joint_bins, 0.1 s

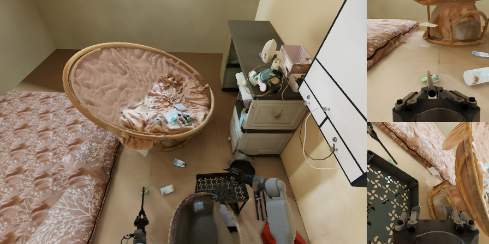R joints -46 56 30 90 -13 27 -65, 549 -181 404, 46 77 -43, 67 2 74, 47. L joints 71 -49 16 -79 -45 -30 -37, 403 343 108, 90 19 -39, 20 -98 -1, 13. Camera -51 34 1489, 68 4 -73, 6 -100 0

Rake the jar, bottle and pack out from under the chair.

128 128 128 128 128 128 128 126 127 130 127 124 128 132 126 0
